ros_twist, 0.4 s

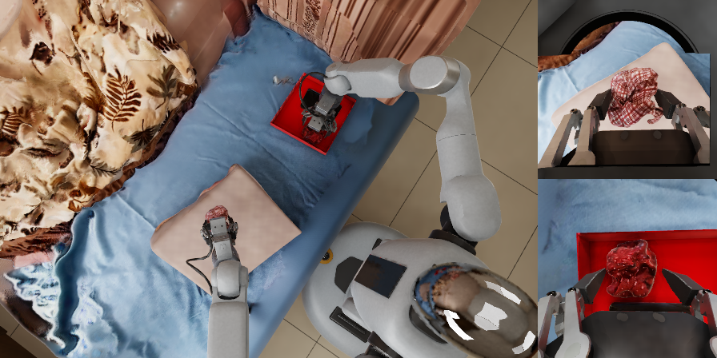R 449 -358 41, -2 35 -94, 100 5 -1, 94. L 538 119 196, 53 -38 -76, -69 -72 -11, 71. Camera 345 104 1517, 10 -14 -99, -83 -56 0

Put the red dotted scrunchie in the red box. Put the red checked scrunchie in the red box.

right_twist: {linear: {x: -0.031, y: 0.129, z: -0.015}, angular: {x: 0.08, y: -0.02, z: 0.01}}
right_gripper: {position: 0.094}
left_twist: {linear: {x: 0.000, y: 0.000, z: 0.000}, angular: {x: 0.00, y: 0.00, z: 0.00}}
left_gripper: {position: 0.030}
